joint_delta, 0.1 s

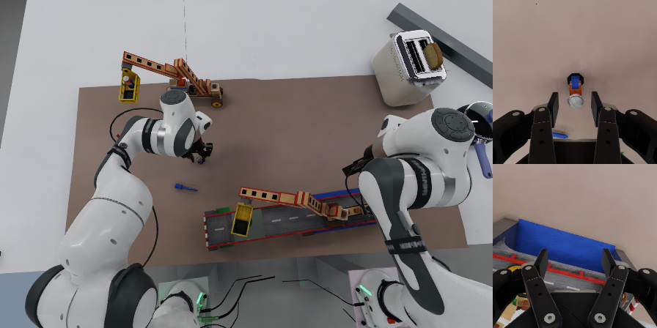R joints -55 -31 63 -117 28 101 -22, 461 -220 237, 0 0 -100, 38 -93 0, 67. L joints 9 22 -24 -103 6 109 -15, 562 314 46, -26 0 -97, 1 -100 0, 41. Camera 324 140 934, 23 -2 -97, -5 -100 1

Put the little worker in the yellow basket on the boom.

R500500500500500500500501 L500500500500500500500496
